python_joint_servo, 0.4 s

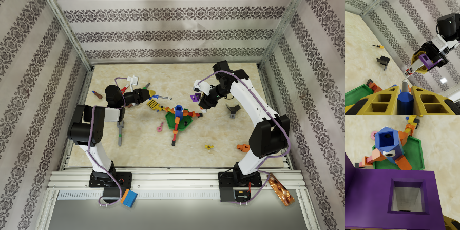R joints 17 94 86 -65 -27 -47, 317 -134 203, 11 51 -86, 93 -36 -10, 22. L joints -4 104 44 68 70 -60, 363 104 219, 21 -98 4, -60 -10 80, 12. Camera -173 -11 966, 49 2 -87, 0 -100 -2
right.servo_j([0.289, 1.648, 1.504, -1.139, -0.464, -0.813])
right.gripper.move(0.022)
left.servo_j([-0.077, 1.814, 0.762, 1.182, 1.227, -1.042])
left.gripper.move(0.012)

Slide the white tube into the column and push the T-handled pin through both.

right.servo_j([0.437, 1.537, 1.253, -0.476, -0.729, -0.567])
right.gripper.move(0.000)
left.servo_j([-0.036, 2.025, 0.750, 1.345, 1.347, -1.581])
left.gripper.move(0.000)
